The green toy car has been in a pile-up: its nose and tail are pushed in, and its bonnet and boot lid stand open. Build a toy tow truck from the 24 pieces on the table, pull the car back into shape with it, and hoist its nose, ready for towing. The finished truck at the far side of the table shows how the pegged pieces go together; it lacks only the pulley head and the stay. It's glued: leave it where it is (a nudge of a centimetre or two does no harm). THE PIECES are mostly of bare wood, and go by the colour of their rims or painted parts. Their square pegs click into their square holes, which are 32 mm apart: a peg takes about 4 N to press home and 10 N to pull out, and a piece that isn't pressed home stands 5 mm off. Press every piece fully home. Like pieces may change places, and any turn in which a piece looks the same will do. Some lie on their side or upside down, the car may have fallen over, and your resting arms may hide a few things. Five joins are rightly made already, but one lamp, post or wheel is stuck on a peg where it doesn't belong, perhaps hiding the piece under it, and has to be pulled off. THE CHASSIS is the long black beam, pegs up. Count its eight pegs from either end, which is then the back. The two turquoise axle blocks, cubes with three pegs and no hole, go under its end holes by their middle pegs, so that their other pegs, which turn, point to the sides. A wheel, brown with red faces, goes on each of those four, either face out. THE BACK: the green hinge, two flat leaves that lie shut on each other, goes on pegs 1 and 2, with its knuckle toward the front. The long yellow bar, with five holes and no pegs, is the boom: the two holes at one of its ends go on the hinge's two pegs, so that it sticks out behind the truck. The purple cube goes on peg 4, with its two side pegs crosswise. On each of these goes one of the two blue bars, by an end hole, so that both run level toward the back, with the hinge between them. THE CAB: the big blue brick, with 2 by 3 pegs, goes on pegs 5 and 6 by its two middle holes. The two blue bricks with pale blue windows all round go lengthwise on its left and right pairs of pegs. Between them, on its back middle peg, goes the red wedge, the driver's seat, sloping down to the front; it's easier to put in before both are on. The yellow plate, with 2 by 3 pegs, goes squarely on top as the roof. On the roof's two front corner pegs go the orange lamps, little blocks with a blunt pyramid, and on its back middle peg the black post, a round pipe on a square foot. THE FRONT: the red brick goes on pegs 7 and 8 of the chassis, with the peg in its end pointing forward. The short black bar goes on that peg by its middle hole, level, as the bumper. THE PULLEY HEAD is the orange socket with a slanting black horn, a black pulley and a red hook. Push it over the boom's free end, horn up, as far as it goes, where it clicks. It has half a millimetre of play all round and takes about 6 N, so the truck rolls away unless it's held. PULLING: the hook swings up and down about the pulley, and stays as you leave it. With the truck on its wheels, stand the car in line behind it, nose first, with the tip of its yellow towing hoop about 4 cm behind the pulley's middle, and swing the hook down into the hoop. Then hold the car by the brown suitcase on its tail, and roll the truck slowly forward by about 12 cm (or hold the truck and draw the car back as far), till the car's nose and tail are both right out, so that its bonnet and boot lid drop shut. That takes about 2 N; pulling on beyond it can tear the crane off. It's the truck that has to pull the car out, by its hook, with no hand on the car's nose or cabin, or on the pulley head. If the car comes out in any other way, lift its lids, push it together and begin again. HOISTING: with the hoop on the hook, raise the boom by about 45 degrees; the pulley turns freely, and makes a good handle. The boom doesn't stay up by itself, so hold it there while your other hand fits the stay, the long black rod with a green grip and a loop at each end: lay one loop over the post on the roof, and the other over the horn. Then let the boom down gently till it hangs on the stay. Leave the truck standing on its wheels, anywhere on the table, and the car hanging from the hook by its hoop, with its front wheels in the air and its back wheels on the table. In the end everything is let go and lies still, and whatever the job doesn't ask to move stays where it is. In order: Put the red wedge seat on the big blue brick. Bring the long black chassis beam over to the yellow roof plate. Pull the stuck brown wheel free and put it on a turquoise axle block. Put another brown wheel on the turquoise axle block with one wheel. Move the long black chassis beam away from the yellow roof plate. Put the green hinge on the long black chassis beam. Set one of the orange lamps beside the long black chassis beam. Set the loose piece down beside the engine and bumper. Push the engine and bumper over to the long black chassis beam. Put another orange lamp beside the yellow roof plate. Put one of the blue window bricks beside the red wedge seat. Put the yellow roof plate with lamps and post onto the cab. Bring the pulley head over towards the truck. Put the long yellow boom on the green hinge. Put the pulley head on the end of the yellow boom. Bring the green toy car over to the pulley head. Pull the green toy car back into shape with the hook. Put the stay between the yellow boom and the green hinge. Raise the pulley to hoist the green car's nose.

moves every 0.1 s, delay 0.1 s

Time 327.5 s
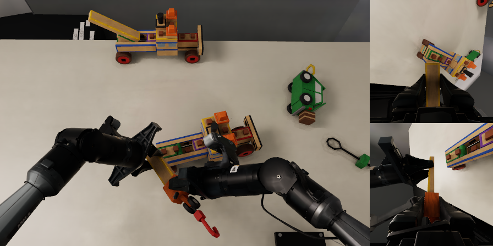C564 R499665294422562508562578498029 L487676312551584517560451563031

R498498495 L501500503
R498498496 L500500503
R499498496 L500500503
R499498497 L500500502
